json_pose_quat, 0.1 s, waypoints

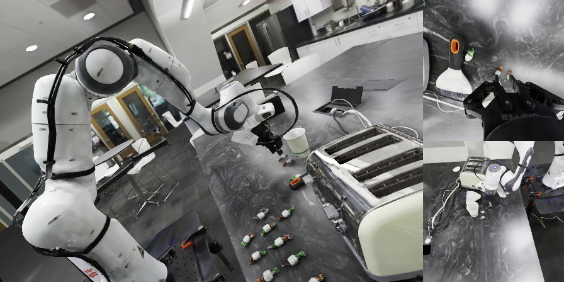R 621 184 82, 19 5 -98, -18 98 2, 36. Camera 309 -533 512, 13 94 -31, 84 -27 -47
{"arm": {"position": [0.621, 0.184, 0.082], "rotation": [0.098, -0.089, 0.991, 0.017], "gripper": 0.036}}

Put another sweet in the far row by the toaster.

{"arm": {"position": [0.641, 0.215, 0.068], "rotation": [0.081, -0.075, 0.994, 0.003]}}
